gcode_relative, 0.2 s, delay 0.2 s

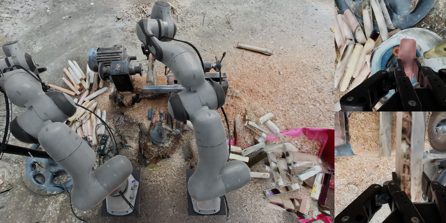R 699 64 300, -13 23 -96, 3 97 23, 37. L 480 700 231, -37 1 -93, 4 100 0, 20. Camera -35 -33 1245, 38 0 -92, -1 -100 -1

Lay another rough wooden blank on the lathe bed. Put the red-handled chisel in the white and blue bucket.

T1 G91 G1 X-0.1 Y2.7 Z-10.8 A0.0 B0.0 C0.0 S0.0
T2 G91 G1 X-0.2 Y0.3 Z-0.6 A-0.1 B-0.1 C0.1 S0.0
